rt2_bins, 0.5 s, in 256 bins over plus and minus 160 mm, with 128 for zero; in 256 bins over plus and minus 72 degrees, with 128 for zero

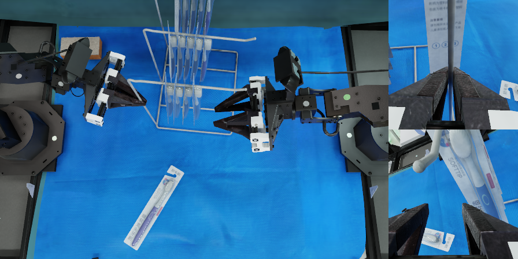R -2 -29 224, -1 96 -28, 92 -11 -39, 32. L 44 135 179, -25 -93 -26, -97 26 2, 2. Camera -162 28 768, 24 -1 -97, 0 -100 1

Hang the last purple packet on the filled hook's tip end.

0 94 169 133 83 159 100 121 128 128 128 128 128 128 255
